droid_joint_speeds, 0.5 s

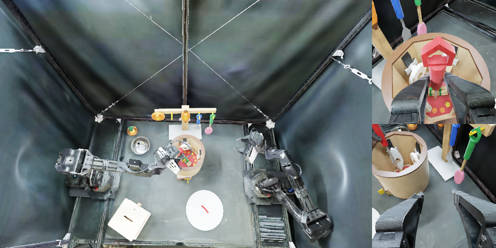R joints -68 -55 45 -138 -56 130, 156 -271 312, 40 76 -51, 89 -46 1, 39. L joints 0 -3 22 65 40 -85, 122 8 240, 58 -63 -52, -74 -67 0, 17. Camera -204 -17 1252, 44 0 -90, 3 -100 1

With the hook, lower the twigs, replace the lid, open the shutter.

[0.01, -0.01, 0.00, -0.02, 0.02, 0.02, 0.37, 0.00, 0.00, 0.00, 0.00, 0.00, 0.00, 1.00]
